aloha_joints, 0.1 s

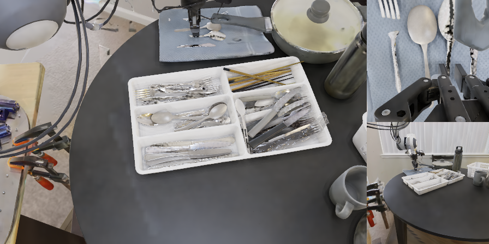R joints 16 65 29 -76 -42 134 -117, 588 444 40, 8 0 -100, -5 -100 0, 17. Camera 517 -243 766, 1 45 -89, 100 -6 -2
[0.276, 1.141, 0.510, -1.329, -0.729, 2.339, -2.043, 0.19]

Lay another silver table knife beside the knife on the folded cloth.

[0.261, 1.099, 0.517, -1.382, -0.729, 2.344, -2.030, 0.26]
